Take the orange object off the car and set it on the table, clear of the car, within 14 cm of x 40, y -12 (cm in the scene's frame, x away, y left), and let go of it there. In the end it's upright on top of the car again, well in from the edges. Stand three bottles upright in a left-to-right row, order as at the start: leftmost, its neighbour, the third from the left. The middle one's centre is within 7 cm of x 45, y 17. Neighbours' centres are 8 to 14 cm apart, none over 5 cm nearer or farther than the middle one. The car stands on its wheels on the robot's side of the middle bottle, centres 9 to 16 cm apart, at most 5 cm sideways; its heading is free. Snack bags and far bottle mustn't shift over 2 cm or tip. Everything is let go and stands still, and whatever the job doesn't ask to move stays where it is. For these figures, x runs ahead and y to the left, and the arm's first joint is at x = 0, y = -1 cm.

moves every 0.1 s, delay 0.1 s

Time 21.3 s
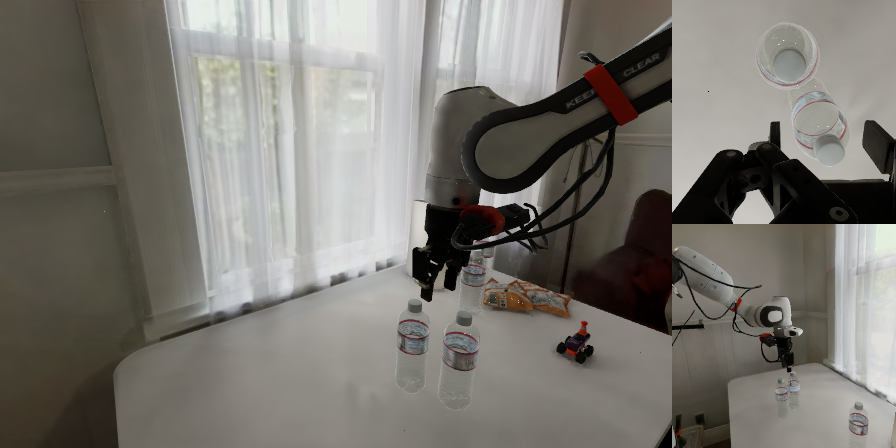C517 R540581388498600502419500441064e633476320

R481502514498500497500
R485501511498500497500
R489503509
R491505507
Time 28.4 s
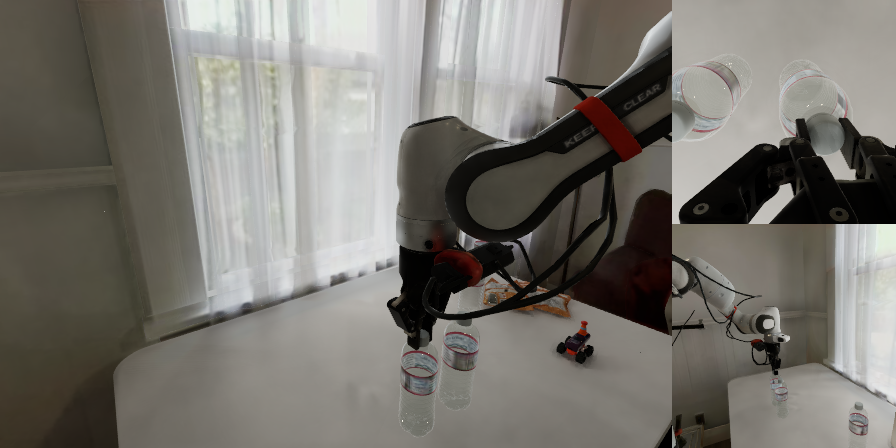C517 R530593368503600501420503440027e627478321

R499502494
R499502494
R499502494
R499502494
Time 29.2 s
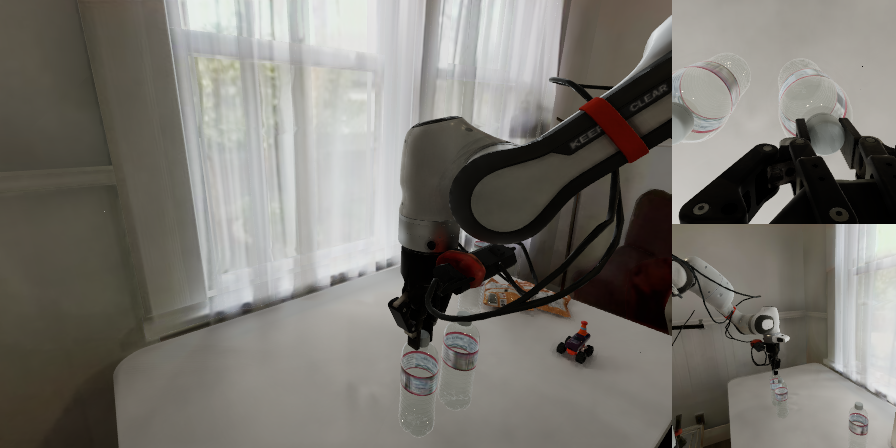C517 R530593368501600502420502440027e628478320

R499502495
R499502495
R499502495
R499502495498501501527
R499502495498501501527
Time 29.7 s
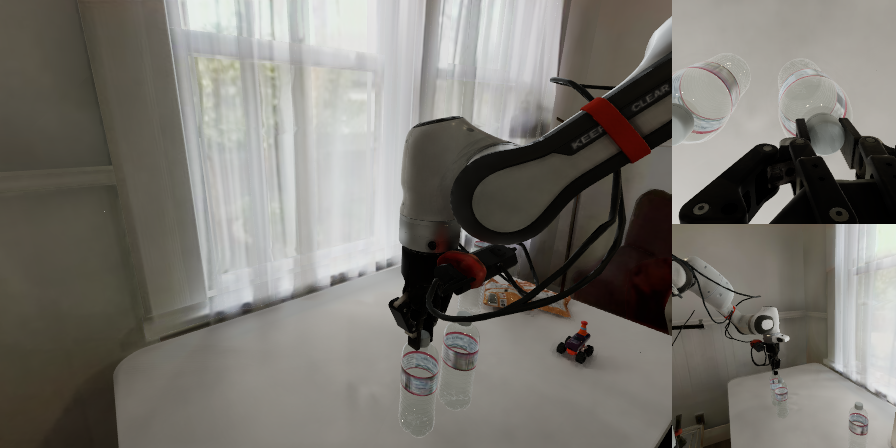C517 R530593368501600502420502440027e628478320

R499502496499501501527
R500500498499500500518
R499498499500500500510
R499497500
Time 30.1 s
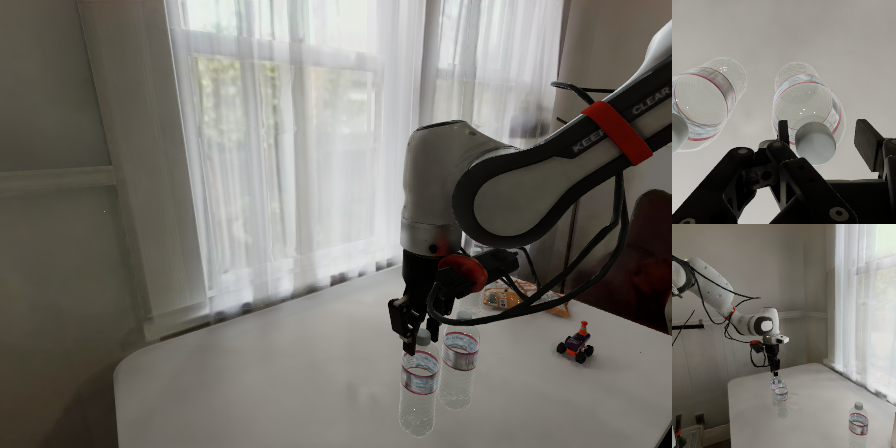C517 R530594367500600501419500441054e628477320

R499497500
R499497500
R500497500
R500497500
R500497500
R500497500
R501486502
R502474503
R509468514499500499510
R517465525499500499510
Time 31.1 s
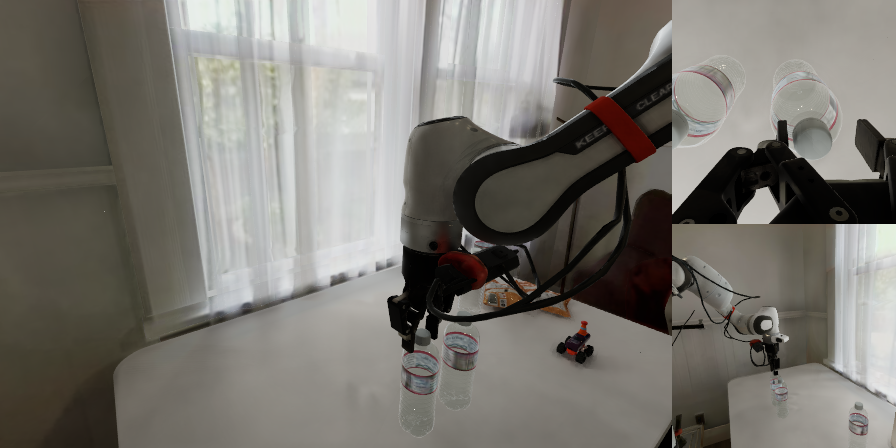C517 R529590367499600501419500442057e629477319

R519471527499499499507
R523479533
R525486536498498498500
R528489539498498498500
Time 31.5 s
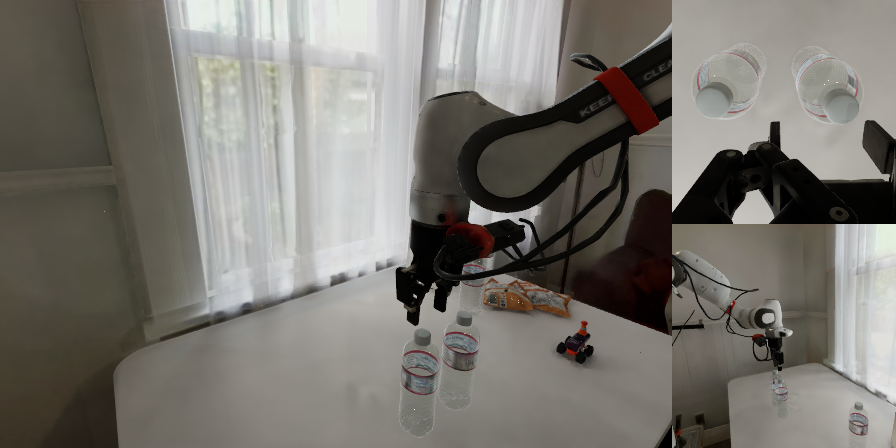C517 R534584375499600502418500443064e632476318

R521492530498497498500
R521493531498497499500
R522493532498497499500
R525493537498498499500
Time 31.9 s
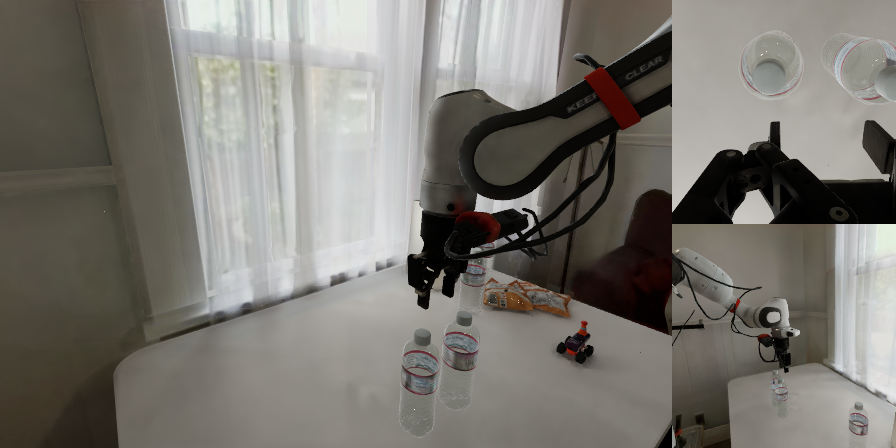C517 R541583386499600502418500442064e634476319

R521494530498498499500
R521494532498498498500
R522495533498497498500
R524495539498497498500
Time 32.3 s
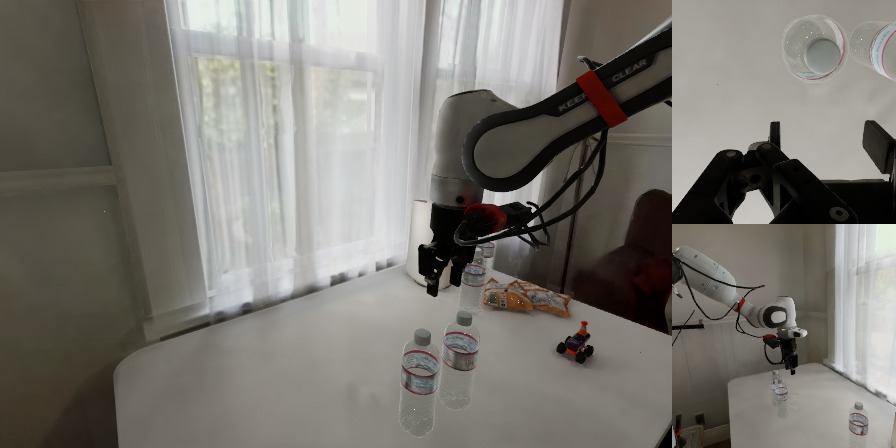C517 R547582394499600502418500443064e635476320

R519497532498497498500
R520498535497497498500
R520499537497497498500
R523500542497497498500
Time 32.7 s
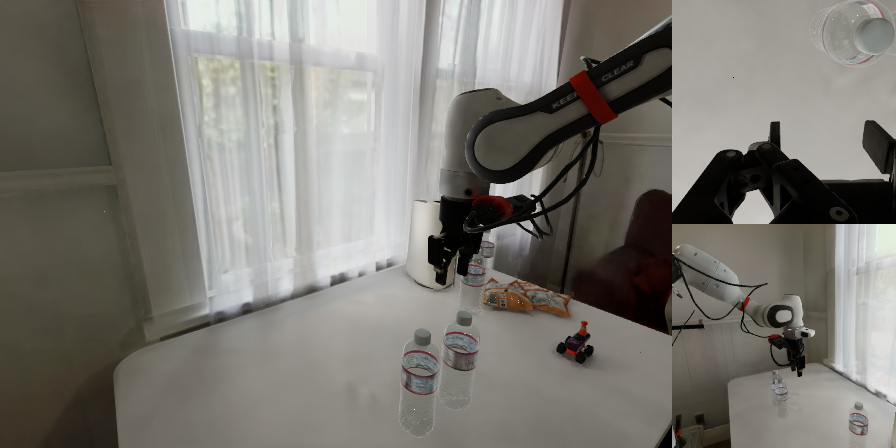C517 R554581404499600502418501443064e635476322

R518500534498498498500
R519500536498498498500
R520500537498497498500
R523499542498497498500
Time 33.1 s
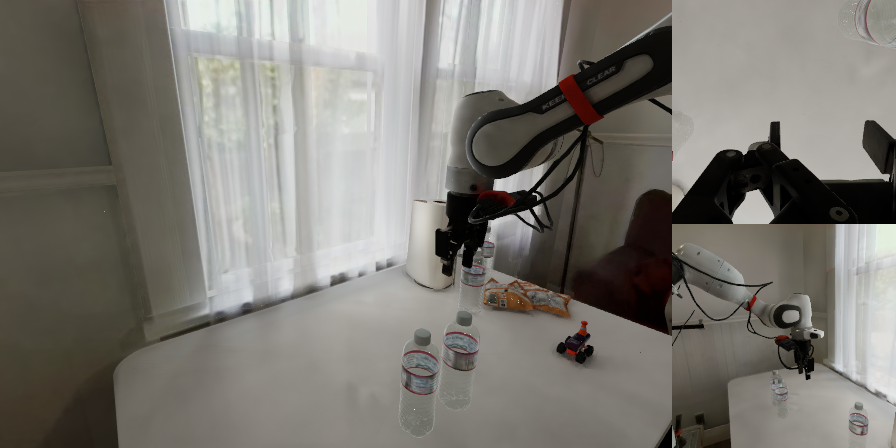C517 R560581414499600502418500443064e635477326

R519500535498497498500
R520500537497497498500
R521500539497497498500
R523500543497497498500
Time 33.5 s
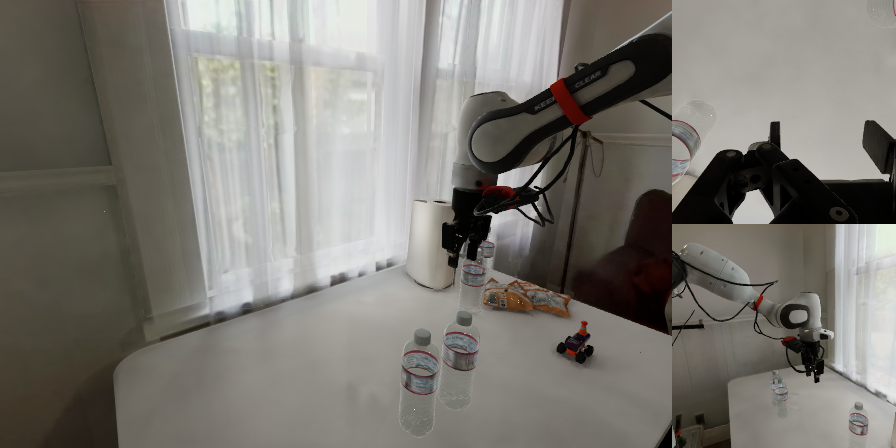C517 R566581423499600502418501442064e634478329

R518500535498498499500
R519501537498498499500
R520501538497498499500
R523500543497497499500
